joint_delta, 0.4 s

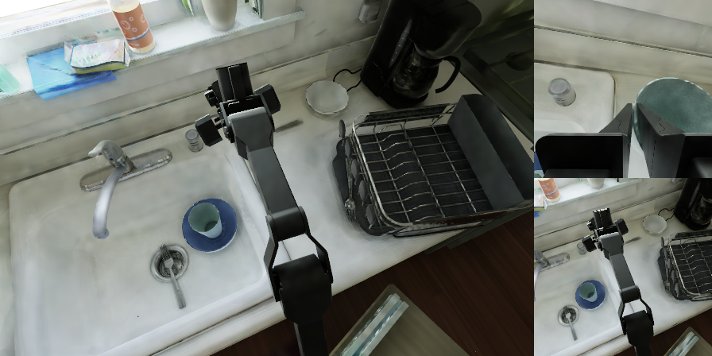R joints -25 130 123 -35 2 -14, 554 -270 186, 66 -34 -67, -29 -94 19, 3. Camera 150 -1 750, 34 -32 -88, -68 -73 0

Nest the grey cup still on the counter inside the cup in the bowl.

R612416282631552546497
